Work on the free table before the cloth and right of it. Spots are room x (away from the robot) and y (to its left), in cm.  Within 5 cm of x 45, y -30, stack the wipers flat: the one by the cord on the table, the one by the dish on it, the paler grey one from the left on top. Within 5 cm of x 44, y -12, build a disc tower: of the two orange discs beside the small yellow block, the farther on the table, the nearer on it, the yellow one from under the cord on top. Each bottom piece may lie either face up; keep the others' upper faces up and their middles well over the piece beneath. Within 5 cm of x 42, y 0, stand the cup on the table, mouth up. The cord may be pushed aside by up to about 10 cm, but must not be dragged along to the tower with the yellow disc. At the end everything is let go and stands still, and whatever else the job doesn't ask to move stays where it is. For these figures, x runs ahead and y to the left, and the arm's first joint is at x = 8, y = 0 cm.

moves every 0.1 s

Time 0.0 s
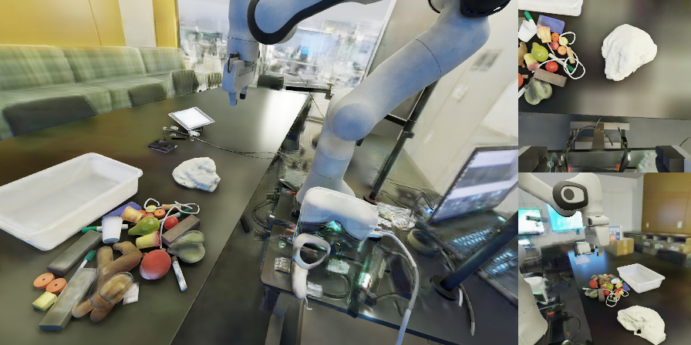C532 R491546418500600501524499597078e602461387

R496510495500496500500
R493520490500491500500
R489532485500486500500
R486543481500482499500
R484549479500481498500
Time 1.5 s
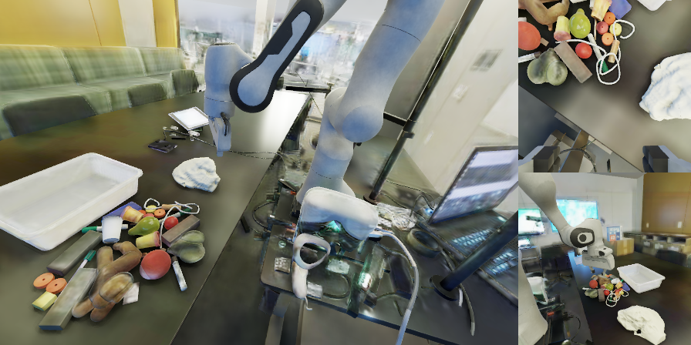C532 R478583400498600501466499594059e565455396

R480549478499480498500
R480549478499480498500
R480550478500480499500
R480550478500481499500
R480550478500480499500
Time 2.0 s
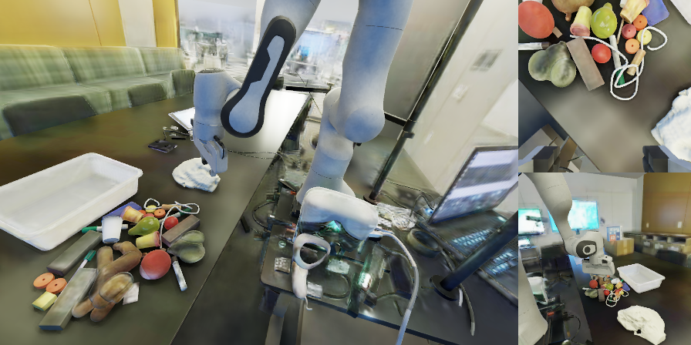C532 R472598392499600500446499584059e545458396

R480551479500480498500
R480551479500479498500
R480551479500479499500
R481550479499480499500
R485539484499485499500
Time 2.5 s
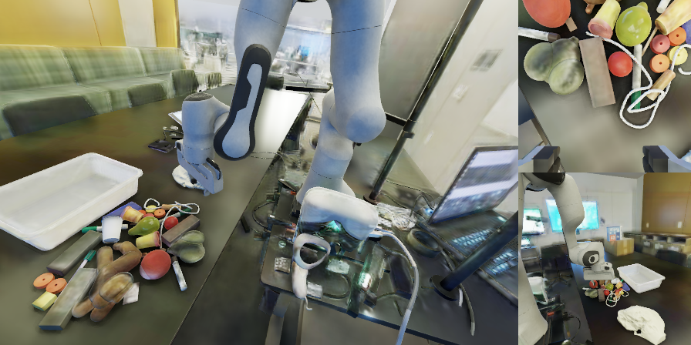C532 R467613385500600500428500569059e527467394

R487536486499487499500
R487532487500487500500
R488529488500487500500
R490525489500489500500
R492523492500491500500
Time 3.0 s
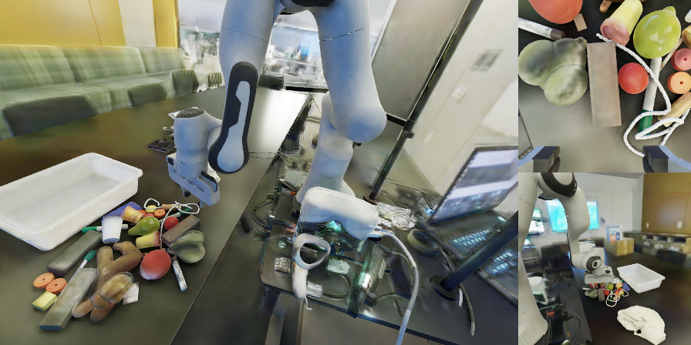C532 R464621381501600499420501560059e517473393

R493521494500492501500
R493519496500493501500
R494518496500493501500
R494517497501493500500
R494517497501493500500
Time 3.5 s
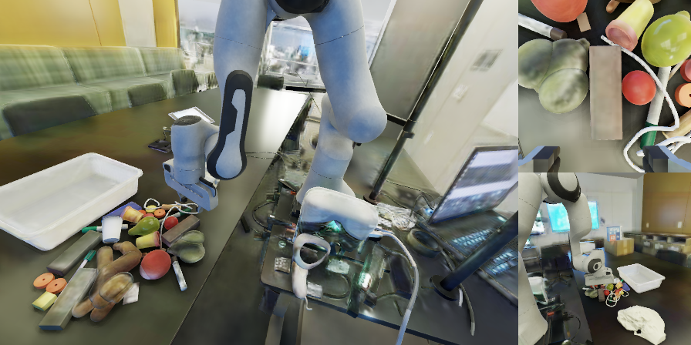C532 R462625379500600499416501555059e513477392

R494516497501493500500
R496514497500495500500
R497512499500496500500
R498510500500497501500
R498508500500497501500
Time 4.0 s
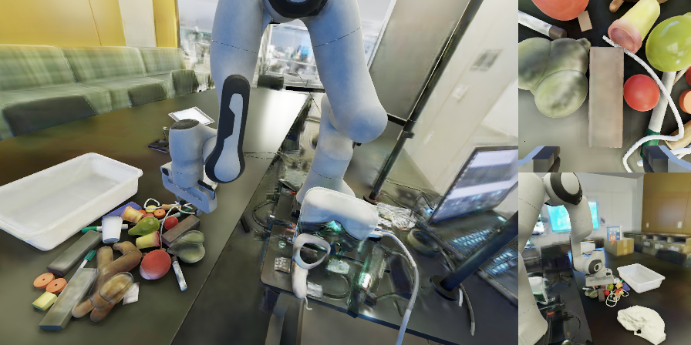C532 R461627378501600499415501553059e512479391

R498507500500497501500
R499507501500497500500
R499507501
R499506501
R498503500
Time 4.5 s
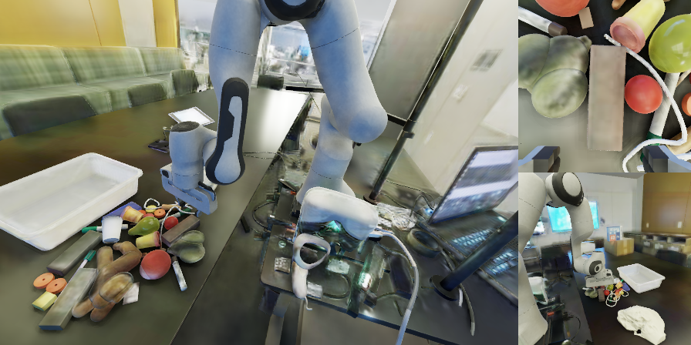C532 R461629378501600499414501551059e510480391

R499501500
hold
R500498500
R501498500
R501498500
R501498500
R501498500
R501498500
R501498500
R501498500
R500508500
R499518500
R499526500
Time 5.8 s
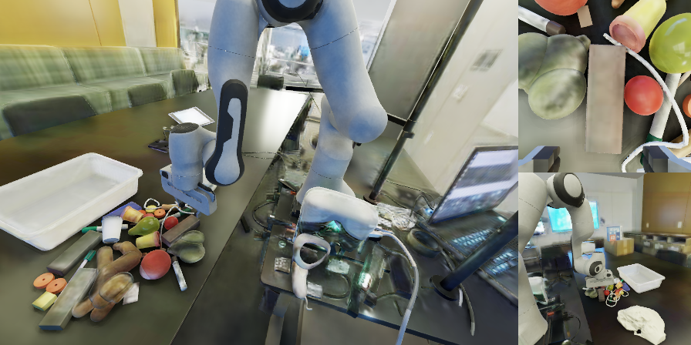C532 R461630378500600499414501550059e509481391

R498533499
R497529499
R496528498
R496525498
R496521499
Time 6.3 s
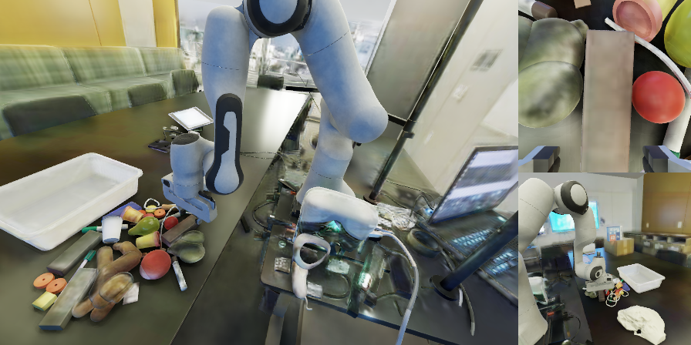C532 R461638378501600499413501550059e504487390

R496520499
R497518499
R497517499
R497516499
R498515499
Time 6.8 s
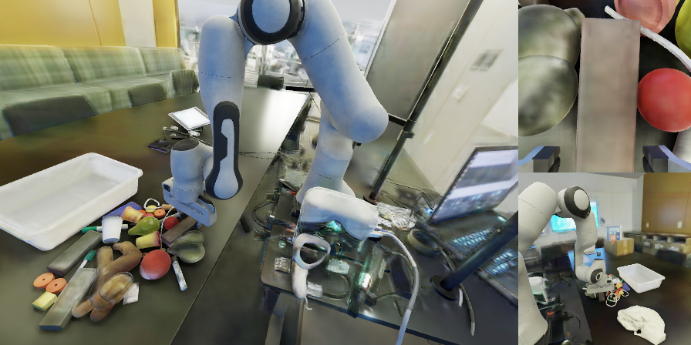C532 R461642378501600499413501550059e502491390

R498516499
R499514499
R498512499
R498509499
R498507499
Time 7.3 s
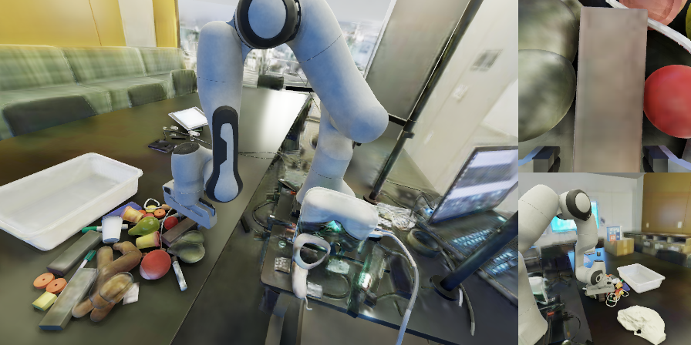C532 R461645378501600499413501550059e500493389

R498506499
R498506499
R498506499
R498505499
R499503499
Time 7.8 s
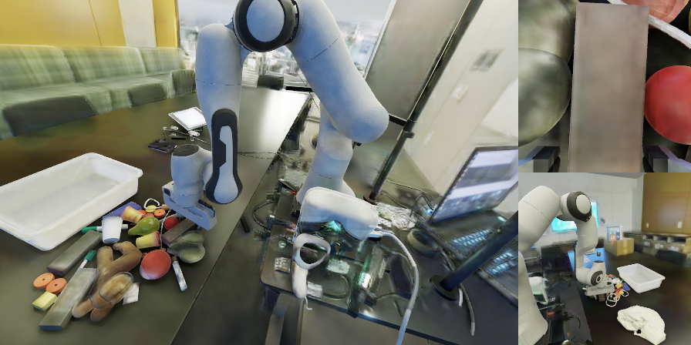C532 R461646378501600499413501550059e500494388

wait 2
R500498501
R500498501
R500498501
R501498500
R501498500
R501498500
R501498500
R501498500
R501498500500500500495
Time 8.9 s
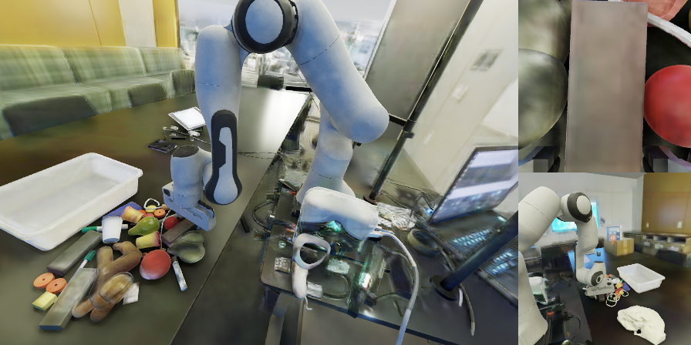C532 R461647378500600499414501550057e499495388

R501498500500500500495
R501498500500500500490
R501498500500500500490
R501498500500500500490
R501498500500500500490
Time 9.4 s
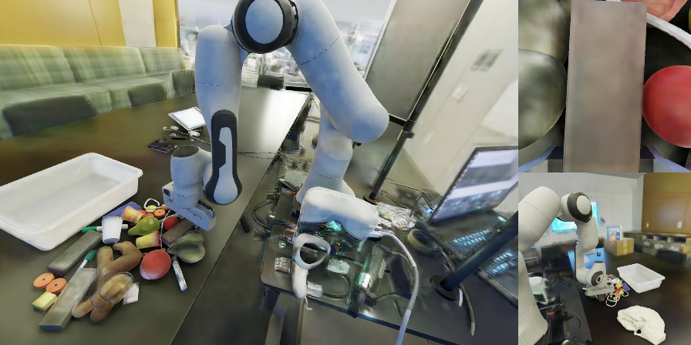C532 R461647378500600499414501550043e500495388

R501498500500500500495
R501498500500500500495
R501492500500500500495
R501487500500500500505
R501482501
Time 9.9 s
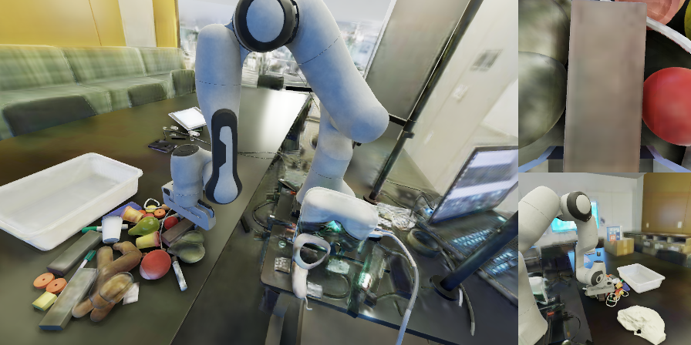C532 R460645378500600499414500550043e500494388

R502478501
R506472504
R509468507
R511466509
R512465511
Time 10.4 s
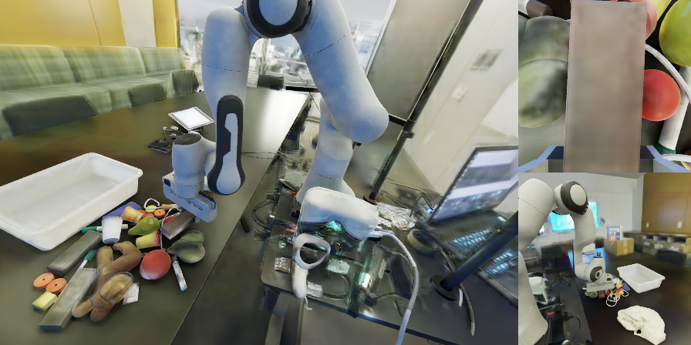C532 R461637379499600500414499551043e505487389

R511474508
R508483505
R506492502
R504497500
R503500500
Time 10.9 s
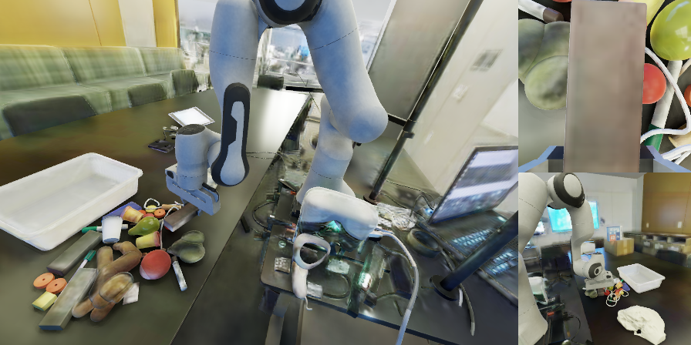C532 R463631381499600500414499551043e509481391

R502500500
hold
hold
R499499502
R498499501
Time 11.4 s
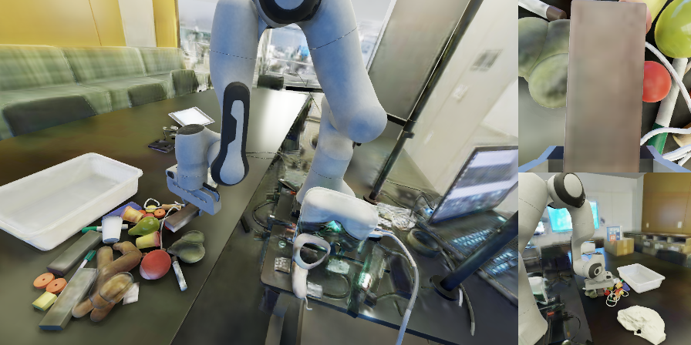C532 R464631381500600499414501551043e509481392

hold
hold
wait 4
R503495510
R506490520500499500500
R511484531500498500500
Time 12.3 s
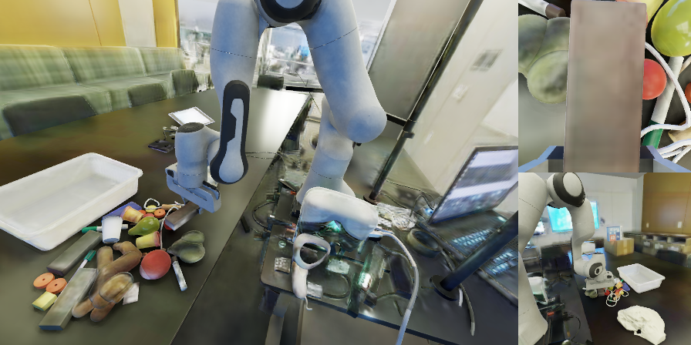C532 R463630383500600499413501550043e510480394

R516478539
R520475542500497500500
R522473541
R522473540500497501500
R522473538
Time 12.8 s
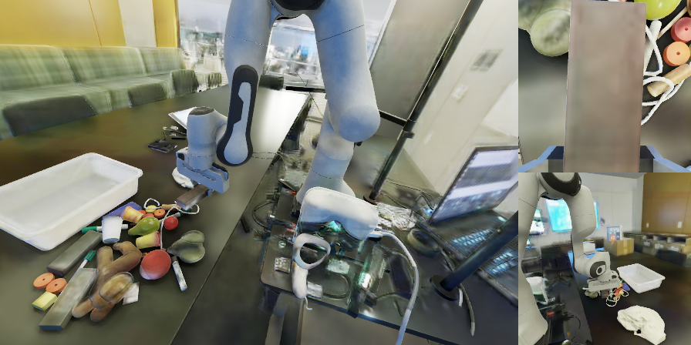C532 R468623399500600500412500547043e517474403

R521474537500497501500
R521474537
R521475537500497500500
R521475538
R521477538500497500500
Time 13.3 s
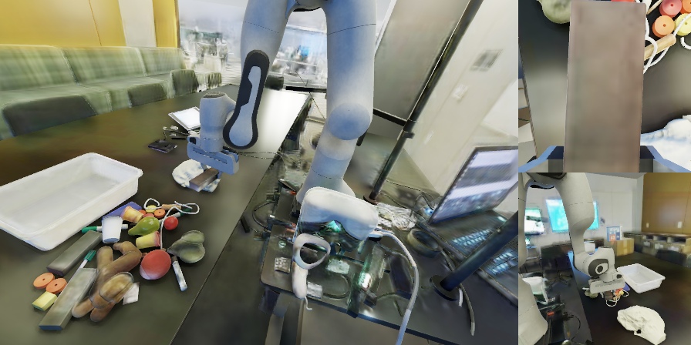C532 R473615415501600500410501543043e528467411

R521478538
R521481539500498501500
R520483538499498501500
R520485538
R520487538499499501500
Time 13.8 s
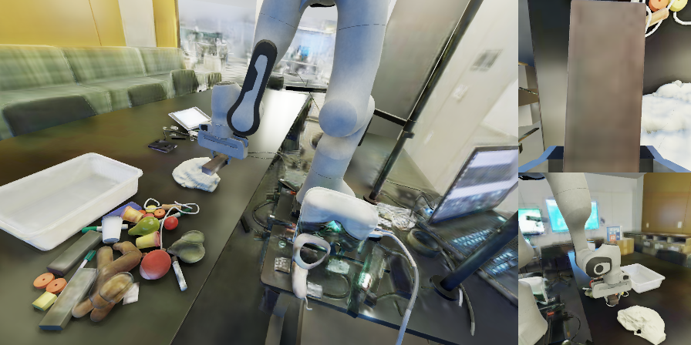C532 R479608431500600500408500539043e538463415

R519490539500499501500
R519492539500499501500
R519494539499499501500
R518496540499499501500
R517498541499499501500
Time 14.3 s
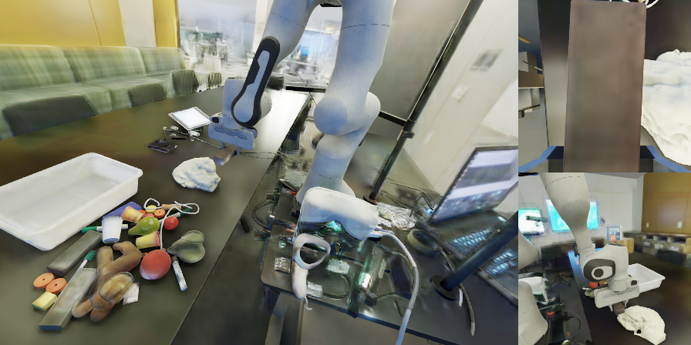C532 R487606447500600500407500536043e543462419

R515500541499499501500
R514504542499499501500
R513508543499499501500
R512515543499499501500
R511521543
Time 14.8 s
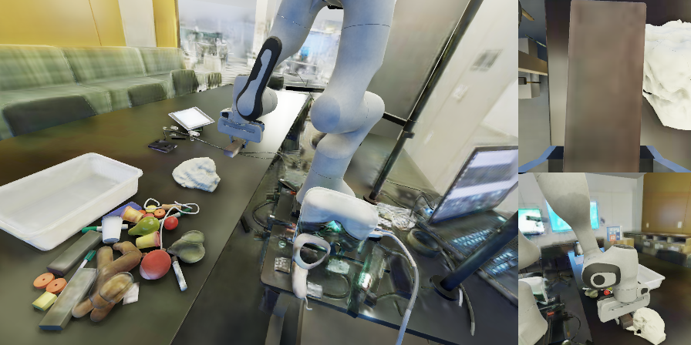C532 R493605463500600501405499533043e546463424

R509529542498499500500
R509534541498498500500
R508538541
R508540541499497501500
R507541542499497502500
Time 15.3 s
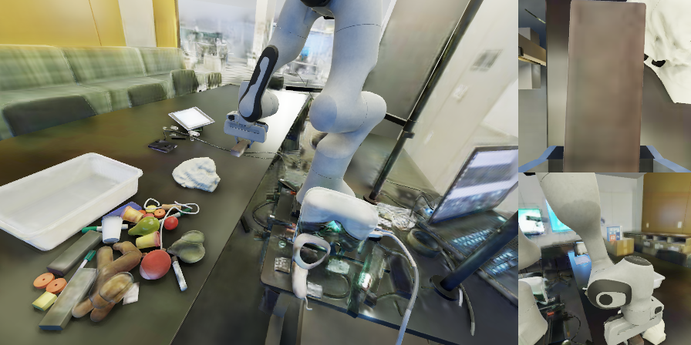C532 R499612477501600500405501530043e544468434

R507542542500497502500
R508542542500498502500
R508542542500498502500
R508542542500497502500
R508542542501497502500
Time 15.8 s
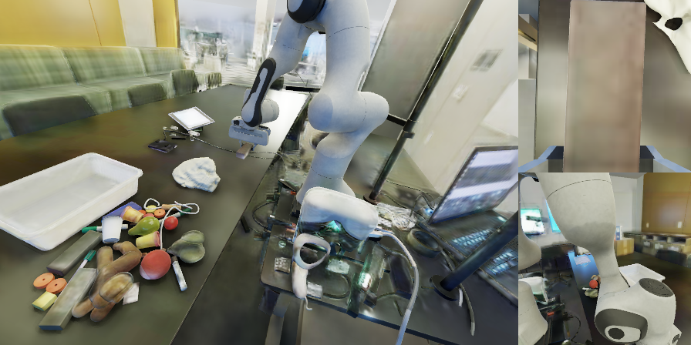C532 R503622491500600499404501527043e544477446

R508542542501497502500
R508542540501498502500
R505535530
R503535524
R502535519501498501500
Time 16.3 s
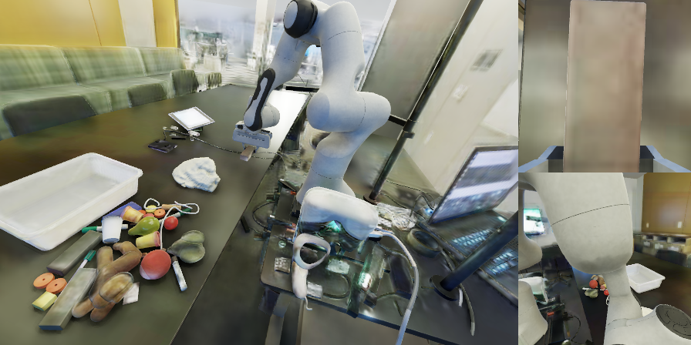C532 R507632503500600498403500525043e545486456

R500533516
R499533512
R499532508
R499530506
R499528504
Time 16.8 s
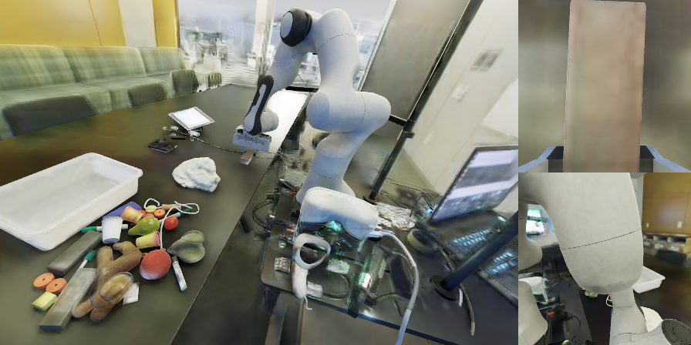C532 R508638506500600498403501524043e544492460

R499525503
R498524503
R498523503
R498523503
R498520503
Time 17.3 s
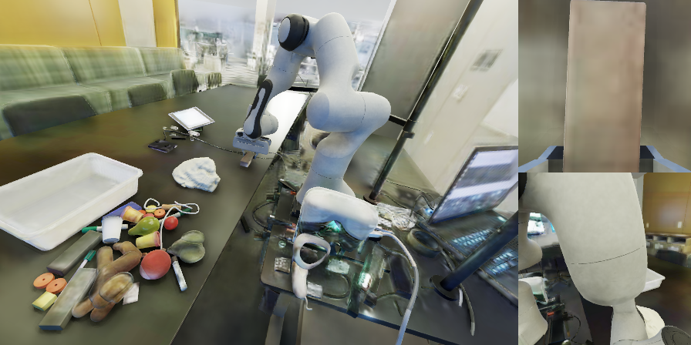C532 R508642506500600498403500524043e543495462

R498517502
R498515502
R498513502
R498513502
R499513501
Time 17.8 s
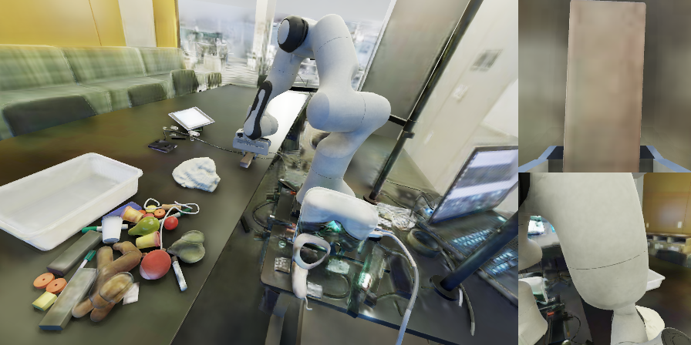C532 R508643506499600498403500523043e543496462

R499512501
R499510500
R498505501
hold
hold
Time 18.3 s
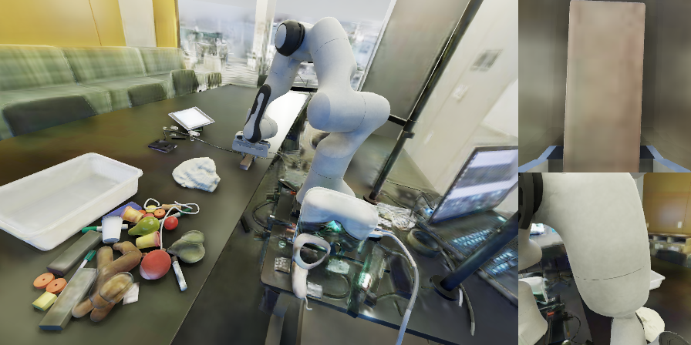C532 R507646507499600500403499522043e541499463

hold
hold
hold
hold
hold
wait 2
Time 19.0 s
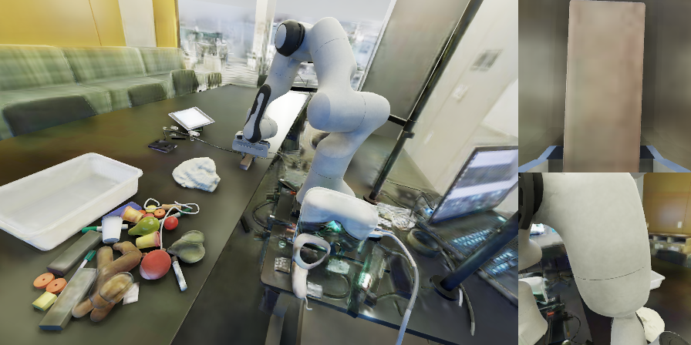C532 R507646507499600500403499523043e541499463

hold
R501499499500500500535
R501499499500500500535
R501499499500500500526
hold
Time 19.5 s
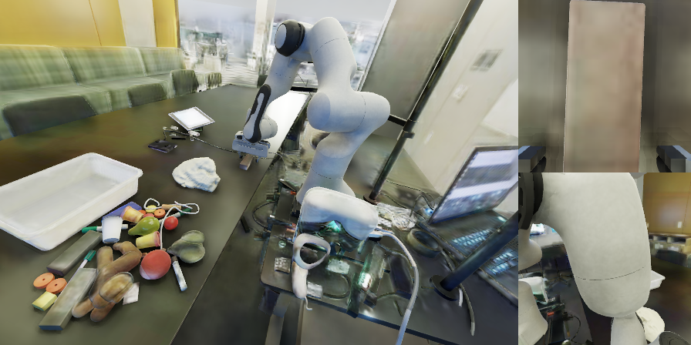C532 R507646507499600500403499523079e541499463

hold
hold
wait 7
R499480498
R498461496
R489448481
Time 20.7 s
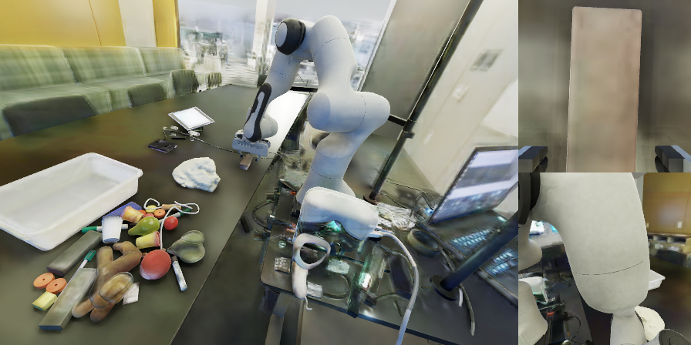C532 R507643507499600501403499523077e541496461

R480440466500499500500
R473442451500499500500
R470447442
R469452439501498500500
R470454439
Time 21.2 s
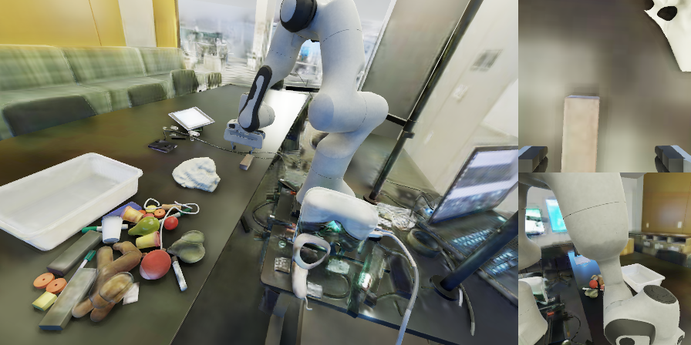C532 R495626491497600502403497522077e540481449

R474459447
R478463454
R481467459501500499495
R481471462501500500495
R480474461501500500490
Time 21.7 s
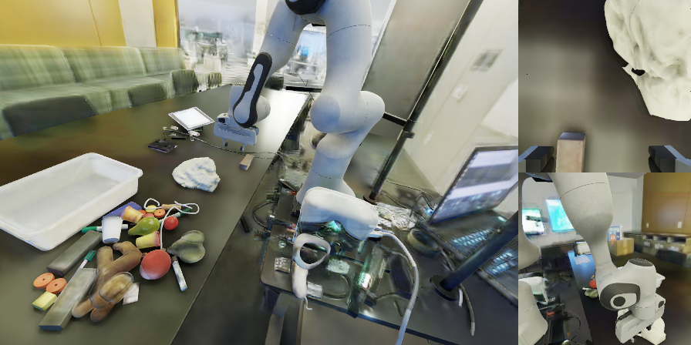C532 R486615474496600504402495521069e538472436

R478477459501499500491
R478480458501499499490
R477482458501499499505
R476484458
R476486458
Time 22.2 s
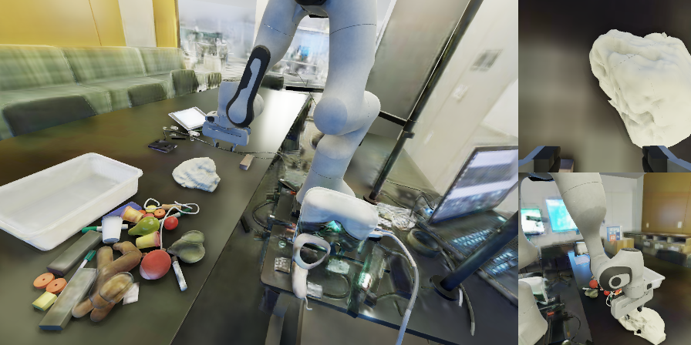C532 R476610459495600505402494519059e536468427

R476489459501500499500
R477491459501499500500
R477492459
R477493460502499500500
R476493460
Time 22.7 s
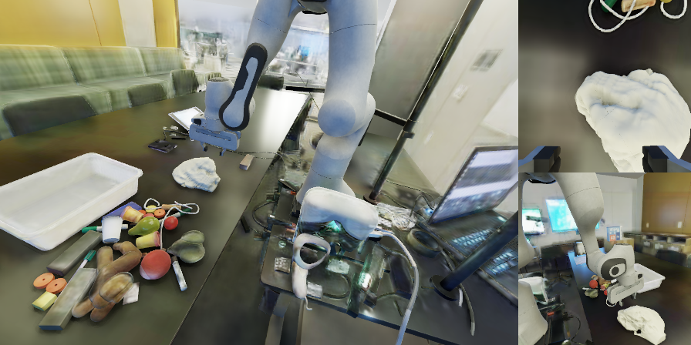C532 R467609443495600505402494519059e532467420

R474494461
R473494462502499500500
R472495464
R471497465503499499500
R470500465503499499500
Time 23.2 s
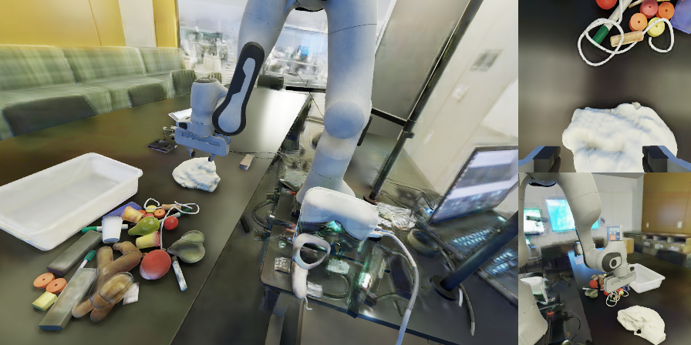C532 R458607427493600507402492517059e529467414

R469503465
R468506464
R467510464502499499500
R466513464
R466515463
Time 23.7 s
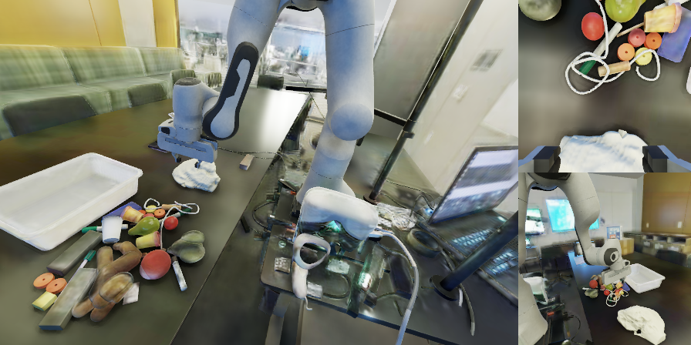C532 R449607412493599509402491516059e524469408

R466516463501499499500
R465516463
R465516463502499499500
R465516463
R465516462502499500500
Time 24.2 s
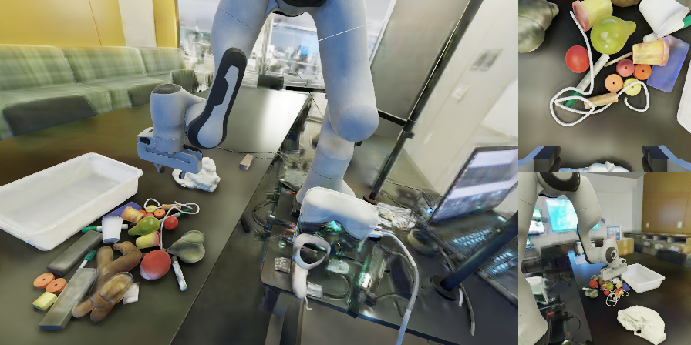C532 R440610397492599510402491515059e517474402

R464515462
R465515462502499500500
R465515462
R464516461503499499500
R464516461
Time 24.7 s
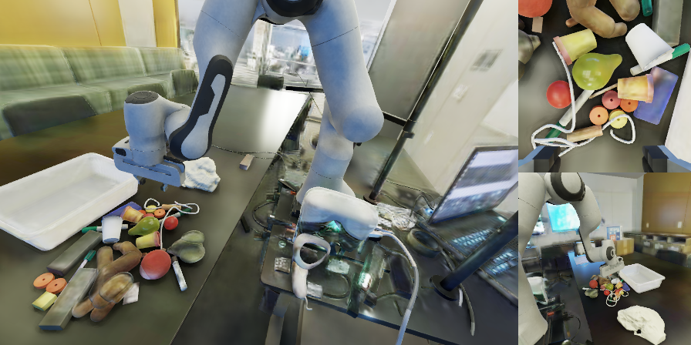C532 R430613382491599511401490513059e511479396

R464516460
R464516459502500500500
R464516459
R464516458502500500500
R465516458
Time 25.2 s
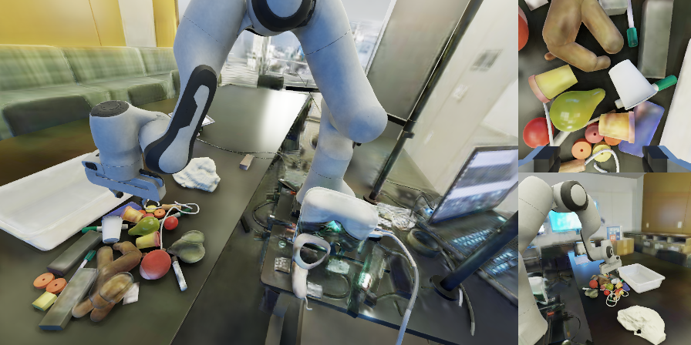C532 R420616368490599513401489512059e505487389

R465515457502499500500
R465515457
R465515456
R464516456
R465516455501500499500
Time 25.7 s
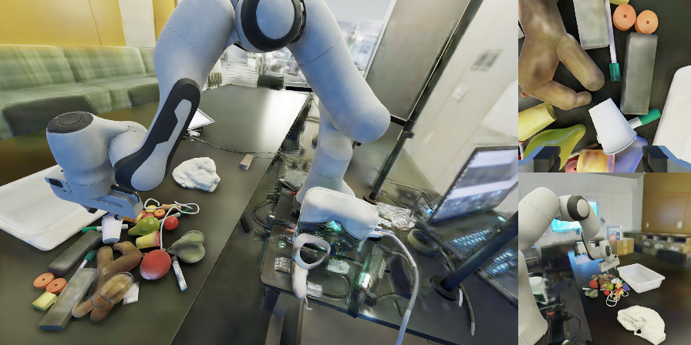C532 R410618354489598516401487510059e500496382

R465516454
R466516453
R466516453500500499500
R474514465
R476514468
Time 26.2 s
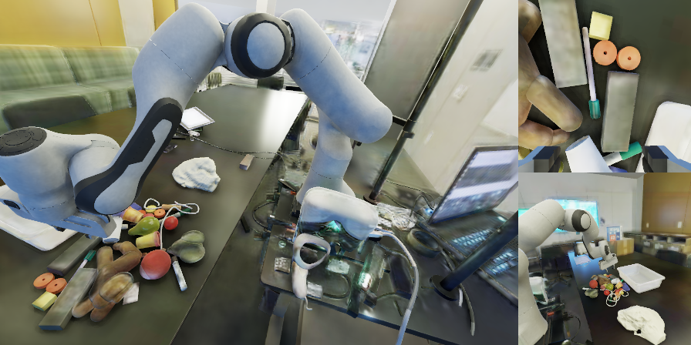C532 R401621340487597518401486508059e496508375

R479513471
R480511472498502498500
R484509475497502498500
R486509476497501498500
R489509479497501497500
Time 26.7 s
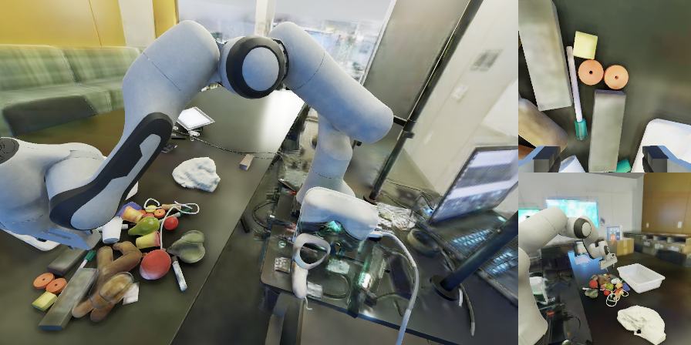C532 R395623333486597520402484508059e495516371

R491508481497501497500
R492507482497501497500
R492507482497501497500
R493507483497501497500
R493507483497500497500
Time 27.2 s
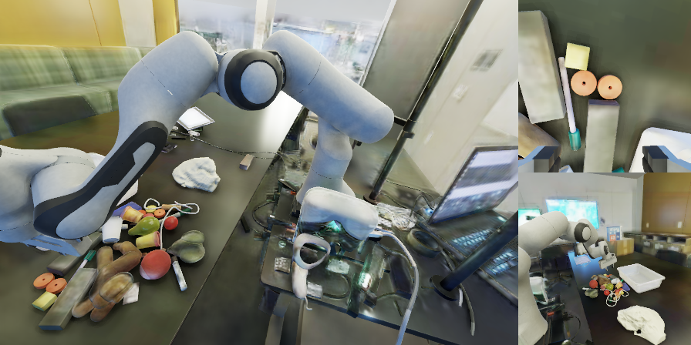C532 R392624330486597520402484508059e494521369

R495507485497500497500
R497506488496500497500
R498506490496500496500
R499505492496500496500
R500504492496500496500
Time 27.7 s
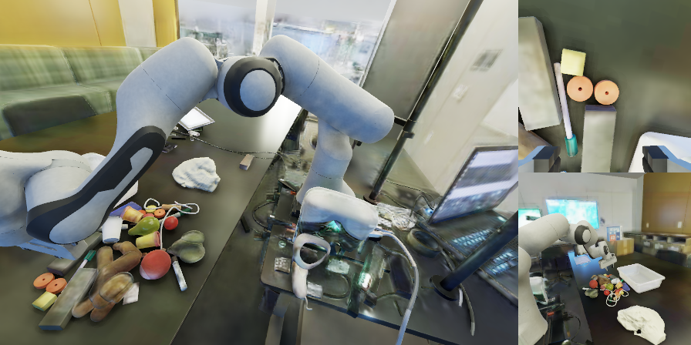C532 R391625328486597520402484509059e494524368

R500504492496500496500
R500504493497499497500
R499503496
R499502498
hold
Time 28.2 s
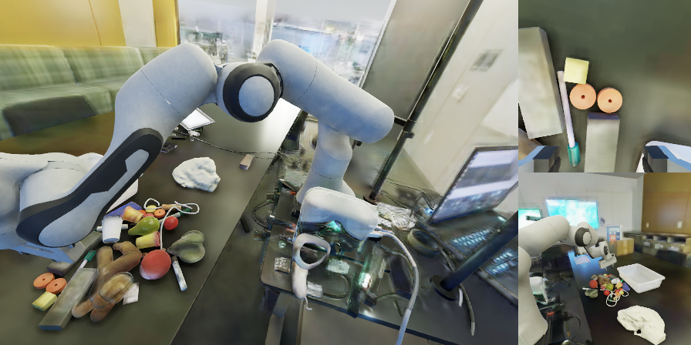C532 R391626326489598517401487509059e494527368

hold
hold
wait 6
R499510502
R496521504
R493532505
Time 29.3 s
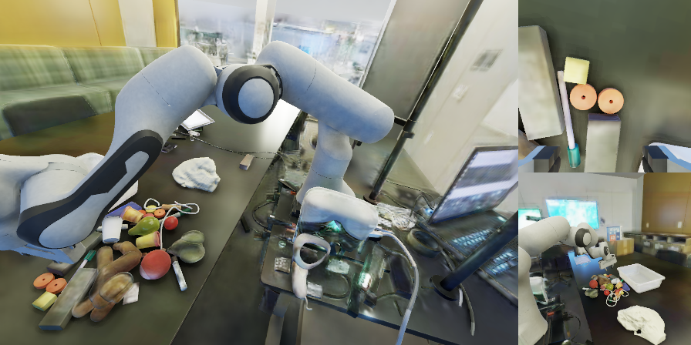C532 R391628326489598517401488509059e494529368

R490539506
R489533506
R489530505
R489525505
R490517503
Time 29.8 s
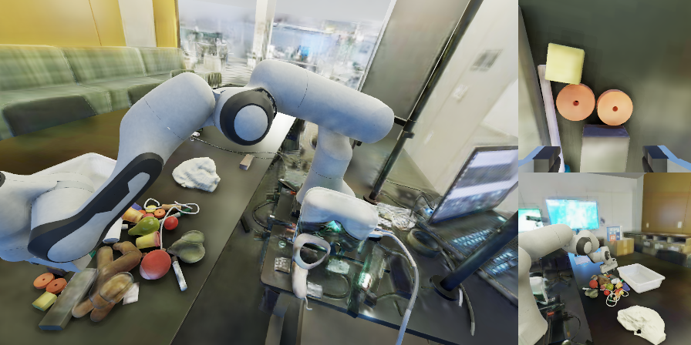C532 R390638328490598517401488509059e493540368

R491515503
R492514502
R494514502
R495513501
R496513501
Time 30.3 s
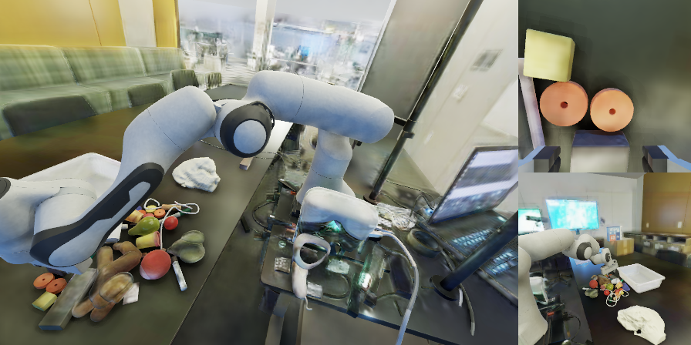C532 R389643330490598517401488509059e494546368

R496512501
R496511500
R498508500
R500506500
R500504500
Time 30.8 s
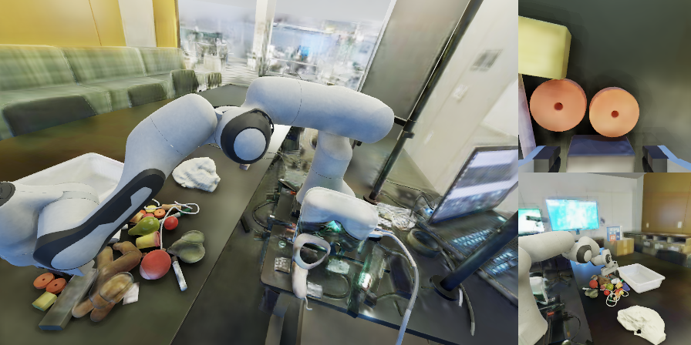C532 R389645330490598517401488509059e495550368

R500502499
R500502499
R500502499
R500502499
R500502499
R499502500
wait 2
